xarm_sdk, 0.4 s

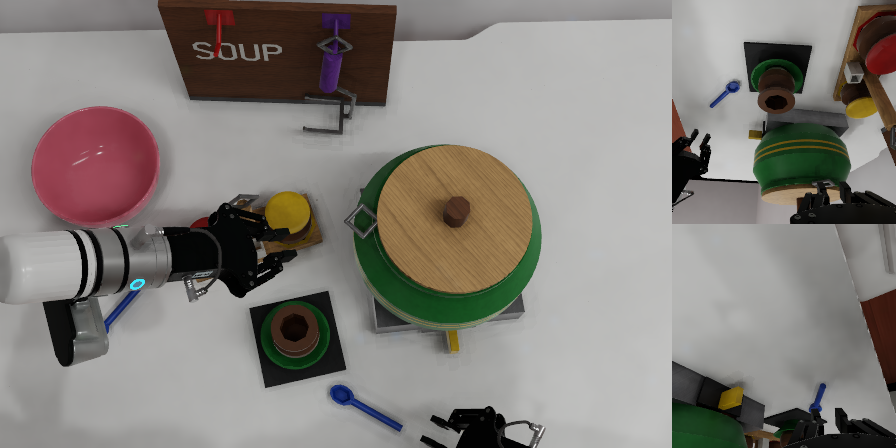R 182 -101 58, 38 62 -68, -86 50 -3, 19. L 359 57 184, 23 -77 -60, 96 29 0, 19. Camera 99 11 1040, 31 -1 -95, -4 -100 0
right.set_servo_cartesian([181.5, -100.8, 57.9, -177.8, 47.0, -118.6])
right.set_gripper_position(262)
left.set_servo_cartesian([359.4, 57.0, 184.4, -179.5, 53.3, 107.1])
left.set_gripper_position(257)

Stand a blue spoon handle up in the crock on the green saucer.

right.set_servo_cartesian([175.9, -91.7, 46.3, -179.9, 48.7, -121.5])
right.set_gripper_position(257)
left.set_servo_cartesian([347.6, 103.9, 174.9, -179.0, 52.3, 113.5])
left.set_gripper_position(254)
